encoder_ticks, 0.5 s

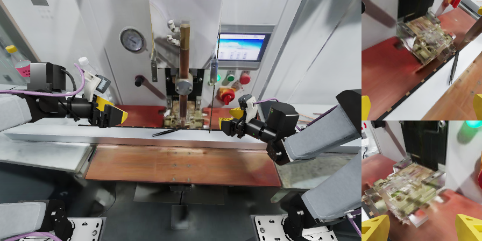R joints 7 93 17 60 -35 -5, 338 -175 108, 72 66 -23, 66 -75 -8, 59. L joints 0 71 44 -22 44 21, 308 195 174, 48 -70 -54, -69 -67 26, 93. Camera -84 -2 561, 67 -1 -75, -1 -100 0
2124,3106,2239,2731,1651,1994,59,2048,2859,2553,1802,2554,2282,93

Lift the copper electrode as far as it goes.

2140,3177,2328,2682,1392,1885,60,1940,3074,2473,2324,2754,2247,60
